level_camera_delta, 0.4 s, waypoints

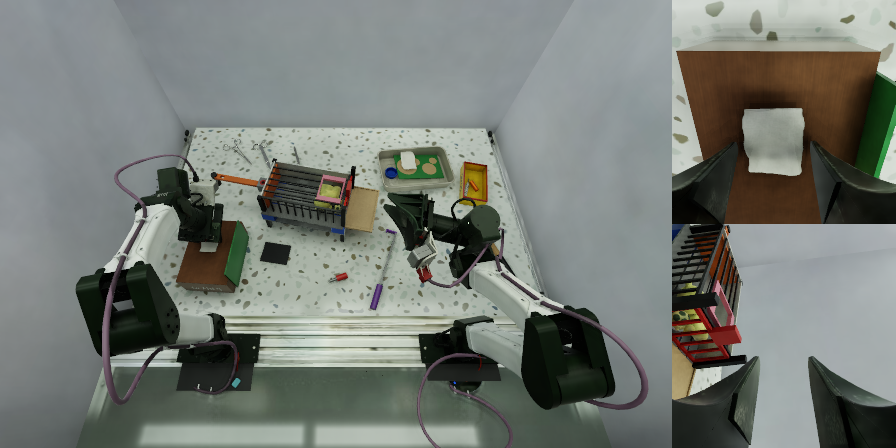R 124 599 389, -97 -6 23, 8 -99 7, 39. L -349 769 385, 1 94 35, 100 1 -5, 57. Camera 860, 0 87 49, 100 0 0

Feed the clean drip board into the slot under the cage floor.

R500500500500500499501 L510453498500501500483
